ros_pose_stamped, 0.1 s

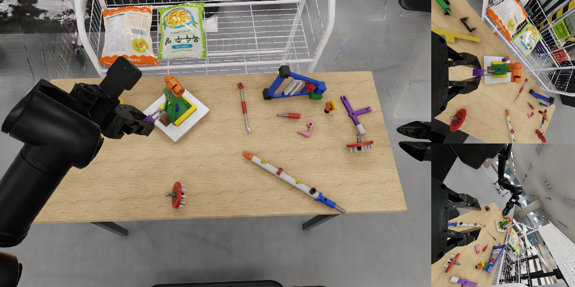R 404 -371 254, 26 92 -30, 79 -38 -48, 48. L 526 170 119, 35 -34 -87, -73 -68 -3, 21. Camera 157 10 846, 38 -2 -92, -3 -100 0
right_pose: {position: {x: 0.4041, y: -0.3705, z: 0.2545}, orientation: {x: -0.748, y: -0.302, z: -0.363, w: 0.466}}
right_gripper: {position: 0.0479}
left_pose: {position: {x: 0.5263, y: 0.1704, z: 0.1191}, orientation: {x: 0.885, y: -0.390, z: 0.237, w: 0.087}}
left_gripper: {position: 0.0212}

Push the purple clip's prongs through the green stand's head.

right_pose: {position: {x: 0.4041, y: -0.3706, z: 0.2545}, orientation: {x: -0.748, y: -0.302, z: -0.363, w: 0.467}}
right_gripper: {position: 0.0488}
left_pose: {position: {x: 0.5374, y: 0.1733, z: 0.1235}, orientation: {x: 0.894, y: -0.370, z: 0.239, w: 0.081}}
left_gripper: {position: 0.0000}
